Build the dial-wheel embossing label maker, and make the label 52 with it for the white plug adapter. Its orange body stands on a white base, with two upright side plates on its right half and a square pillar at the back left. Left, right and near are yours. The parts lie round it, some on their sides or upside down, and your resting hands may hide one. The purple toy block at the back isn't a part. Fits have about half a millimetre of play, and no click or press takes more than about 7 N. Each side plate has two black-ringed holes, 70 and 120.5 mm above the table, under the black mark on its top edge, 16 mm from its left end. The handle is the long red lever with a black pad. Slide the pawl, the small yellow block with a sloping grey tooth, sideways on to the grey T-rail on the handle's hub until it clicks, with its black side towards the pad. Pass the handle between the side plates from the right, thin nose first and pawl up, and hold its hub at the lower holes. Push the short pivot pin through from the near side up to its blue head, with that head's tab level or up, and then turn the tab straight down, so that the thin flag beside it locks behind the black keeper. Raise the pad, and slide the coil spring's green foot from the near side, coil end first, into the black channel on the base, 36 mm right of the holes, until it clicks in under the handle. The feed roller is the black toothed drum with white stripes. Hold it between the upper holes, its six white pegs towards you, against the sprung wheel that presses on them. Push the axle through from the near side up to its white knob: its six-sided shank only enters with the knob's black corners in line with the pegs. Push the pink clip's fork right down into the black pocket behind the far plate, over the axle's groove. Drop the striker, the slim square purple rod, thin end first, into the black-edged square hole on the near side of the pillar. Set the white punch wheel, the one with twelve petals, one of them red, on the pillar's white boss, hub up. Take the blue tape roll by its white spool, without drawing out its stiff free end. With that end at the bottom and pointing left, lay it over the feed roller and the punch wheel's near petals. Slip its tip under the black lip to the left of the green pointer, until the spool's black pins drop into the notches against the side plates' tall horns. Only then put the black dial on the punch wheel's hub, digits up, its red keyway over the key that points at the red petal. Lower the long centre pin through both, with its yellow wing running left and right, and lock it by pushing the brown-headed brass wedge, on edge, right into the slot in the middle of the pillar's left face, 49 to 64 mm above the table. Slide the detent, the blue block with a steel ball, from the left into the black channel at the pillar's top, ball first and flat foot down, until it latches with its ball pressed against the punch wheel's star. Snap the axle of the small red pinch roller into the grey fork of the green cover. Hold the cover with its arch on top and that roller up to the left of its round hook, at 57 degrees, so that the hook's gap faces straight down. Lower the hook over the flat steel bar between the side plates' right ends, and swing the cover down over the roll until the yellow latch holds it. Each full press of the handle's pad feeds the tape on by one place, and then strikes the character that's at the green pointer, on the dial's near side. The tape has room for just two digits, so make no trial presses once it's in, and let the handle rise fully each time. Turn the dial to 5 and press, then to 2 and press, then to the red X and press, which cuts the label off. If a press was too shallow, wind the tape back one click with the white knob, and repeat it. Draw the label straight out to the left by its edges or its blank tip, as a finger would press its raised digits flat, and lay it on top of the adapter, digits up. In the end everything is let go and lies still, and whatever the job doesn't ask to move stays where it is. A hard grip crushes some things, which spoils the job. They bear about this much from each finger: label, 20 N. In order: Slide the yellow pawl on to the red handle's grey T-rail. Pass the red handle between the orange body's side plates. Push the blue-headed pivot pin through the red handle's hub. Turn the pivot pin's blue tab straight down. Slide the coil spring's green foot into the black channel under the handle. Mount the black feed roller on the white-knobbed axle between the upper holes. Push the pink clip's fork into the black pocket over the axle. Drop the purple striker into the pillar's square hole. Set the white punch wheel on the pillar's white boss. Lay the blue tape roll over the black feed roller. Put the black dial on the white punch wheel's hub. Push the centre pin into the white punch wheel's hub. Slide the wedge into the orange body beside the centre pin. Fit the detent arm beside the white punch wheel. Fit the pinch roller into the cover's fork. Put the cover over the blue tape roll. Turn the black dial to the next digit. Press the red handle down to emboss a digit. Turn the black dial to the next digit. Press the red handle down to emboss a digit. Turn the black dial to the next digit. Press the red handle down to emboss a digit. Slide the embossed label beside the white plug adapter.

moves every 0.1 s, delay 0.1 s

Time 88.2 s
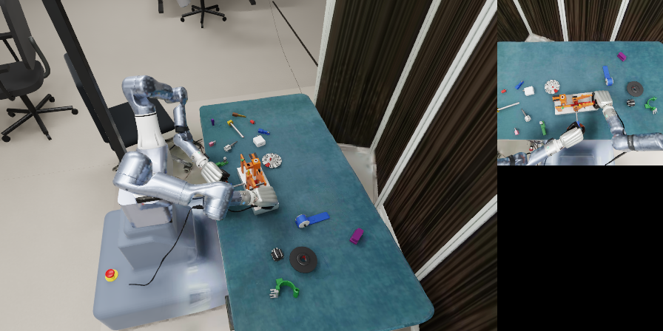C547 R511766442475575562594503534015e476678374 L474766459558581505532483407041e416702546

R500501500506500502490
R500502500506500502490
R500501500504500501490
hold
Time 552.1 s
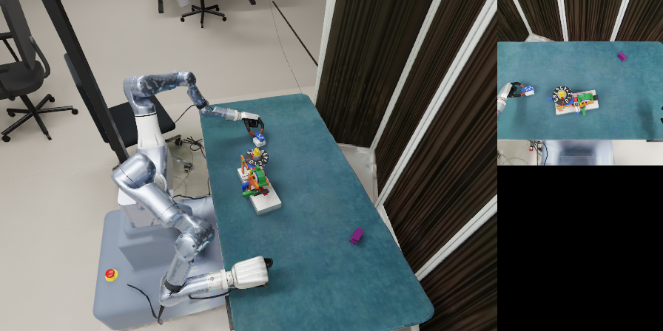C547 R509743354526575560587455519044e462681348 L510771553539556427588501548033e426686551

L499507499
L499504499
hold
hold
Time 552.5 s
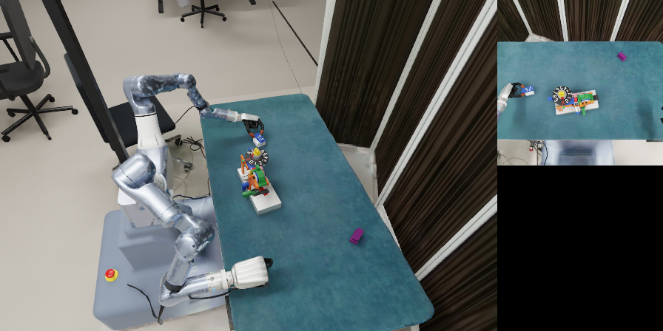C547 R509743354526575560587455519044e462681348 L510772552539556427588501548033e426687550

hold
L500501500
L500502500
L499503500
L499504500
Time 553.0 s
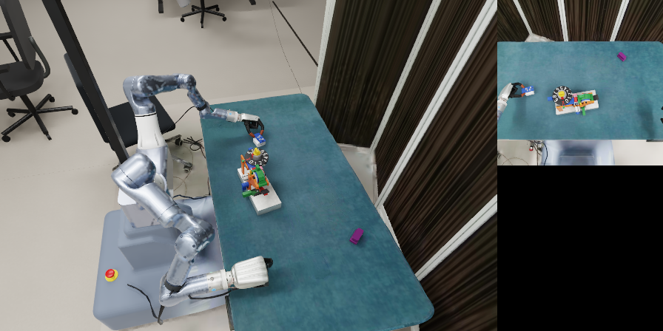C547 R509743354526575560587455519044e462681348 L510773553539556427588501548033e426688550

L500503500
L500500500
L500500500
hold
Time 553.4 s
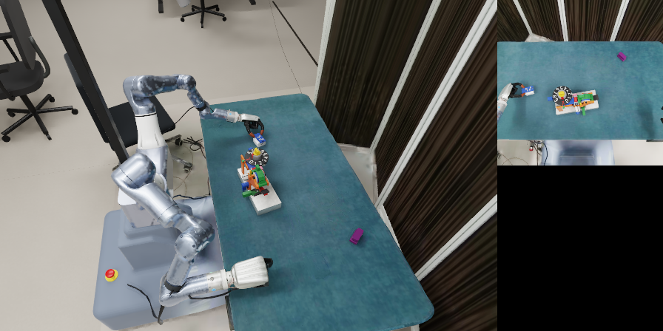C547 R509743354526575560587455519044e462681348 L510773553539556427588501548033e426688550

hold
hold
L500499500
L500497500
L500498497
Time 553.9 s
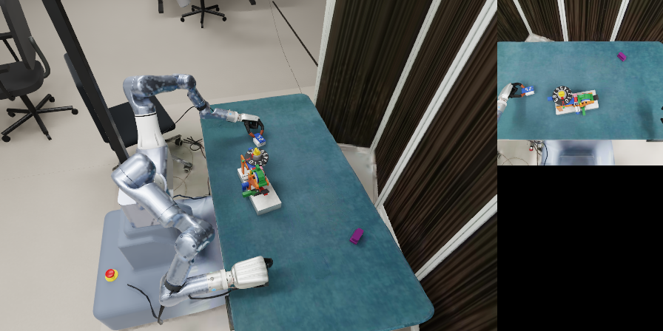C547 R509743354526575560587455519044e462681348 L510773553539556427588501548033e426688550

L500498495
L500498494
L501499497
L501500499
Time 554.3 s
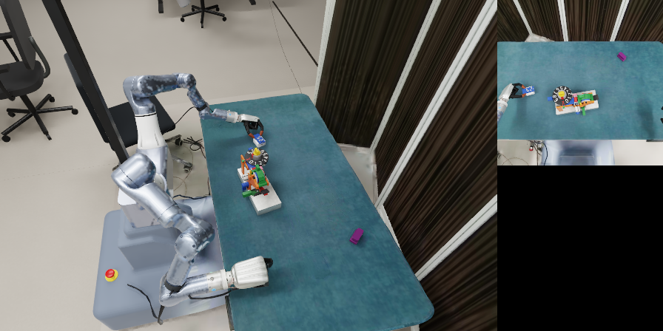C547 R509743354526575560587455519044e462681348 L509773551539557427588502548033e426687550

hold
L500501499
hold
hold
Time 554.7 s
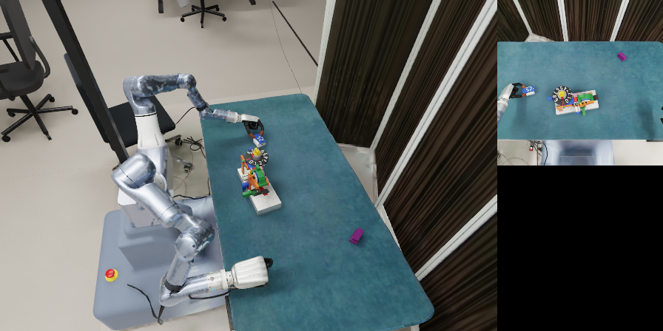C547 R509743354526575560587455519044e462681348 L510773551539556427588501548033e426688550

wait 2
L500500499500500499510
L500499499500500499510
L500498500500500500514
L500497500500500500512
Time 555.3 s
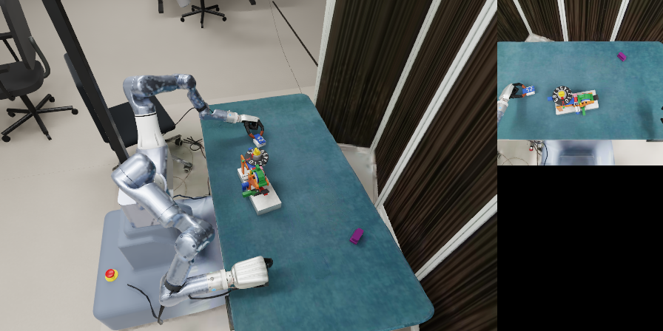C547 R509743354526575560587455519044e462681348 L510773551539556427588501548037e426688550

L500498501500500500507
L501498501
L502498502
L502498501
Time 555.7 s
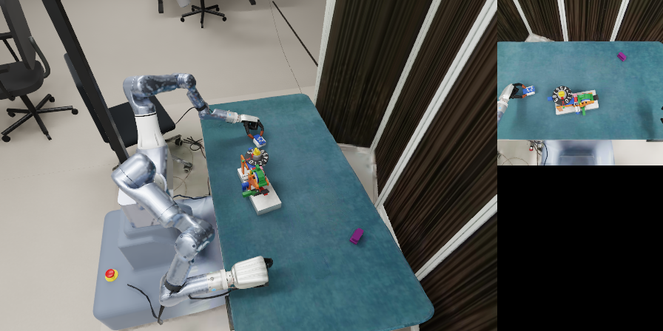C547 R509743354526575560587455519044e462681348 L509773551539556427588501548042e426687550

L501498501
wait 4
L499487503
L498474505
L489463511505499496500
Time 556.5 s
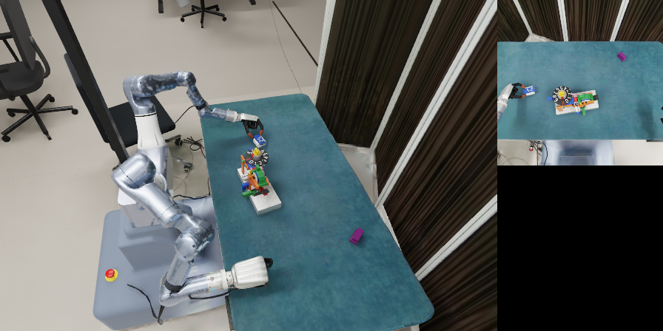C547 R509743354526575560587455519044e462681348 L509768552539556427588501548042e425682553

L478460513509499493500
L468462516512498491500
L462465517515498490500
L459466516515497490500
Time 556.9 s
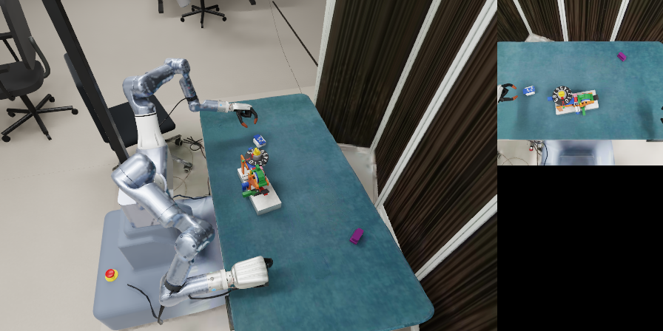C547 R509743354526575560587455519044e462681348 L497752557546564439586482547042e418672559

L459466515515498489500
L460465515515498489500
L459466514516498490500
L460467513515499490505
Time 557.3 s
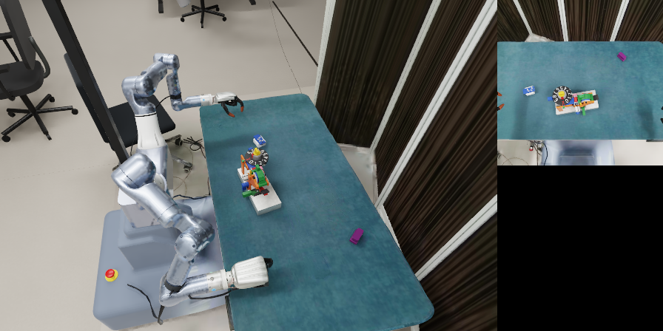C547 R509743354526575560587455519044e462681348 L482740562556568454582462543042e408670563

L461468513515499490505
L467474511512499492500
L474479508509499493500
L486490504505500497500
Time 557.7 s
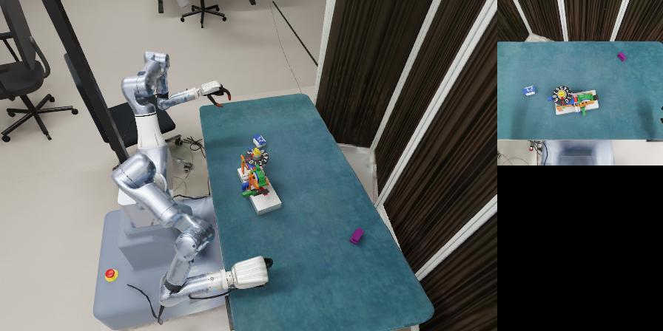C547 R509743354526575560587455519044e462681348 L468728567566568468575444535043e399670564

L495497500
hold
hold
hold
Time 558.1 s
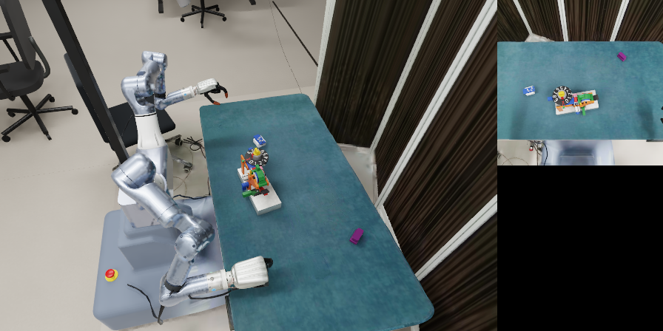C547 R509743354526575560587455519044e462681348 L465726568567568471574442534043e396670565

hold
hold
hold
hold
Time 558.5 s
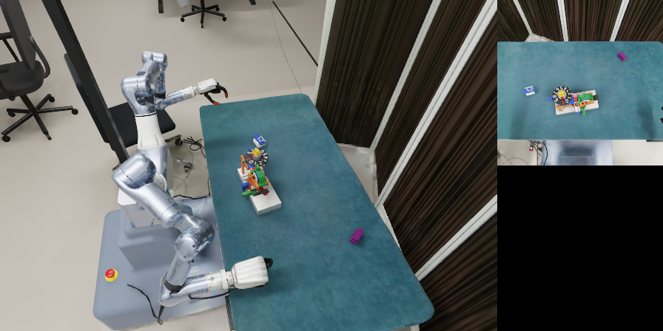C547 R509743354526575560587455519044e462681348 L465726568567568470574442534043e396670565

hold
hold
hold
hold
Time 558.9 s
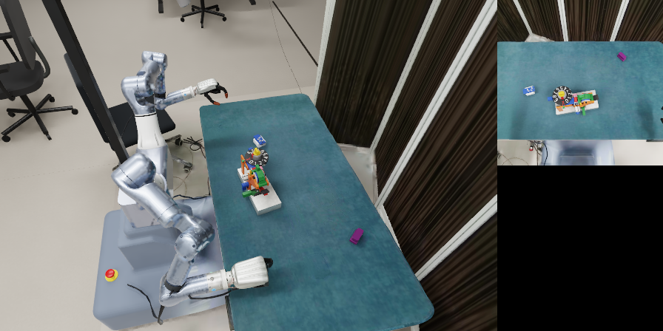C547 R509743354526575560587455519044e462681348 L465726568567568470574442534044e396670565

hold
hold
hold
hold
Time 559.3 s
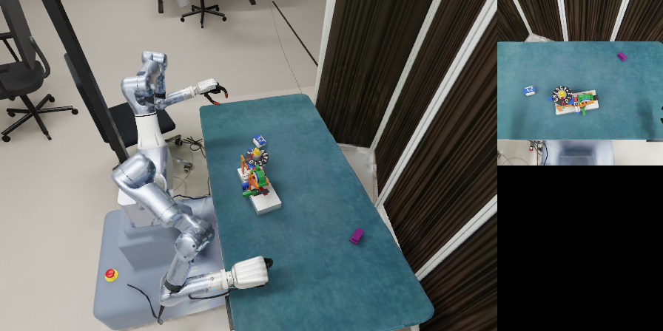C547 R509743354526575560587455519044e462681348 L465726568567568470574442534044e396670565

done
